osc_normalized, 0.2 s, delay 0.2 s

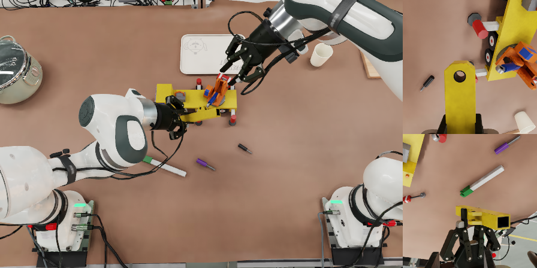R 327 -61 387, -31 64 -70, -90 -43 0, 46. L 261 57 244, 28 -59 -76, 95 9 29, 27. Camera -86 10 1033, 35 1 -94, -1 -100 -1

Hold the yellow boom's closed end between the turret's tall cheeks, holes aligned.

[-0.004, 0.013, 0.008, 0.015, 0.004, -0.001, -0.03, 0.020, -0.018, 0.018, -0.044, 0.060, 0.071, 1.00]
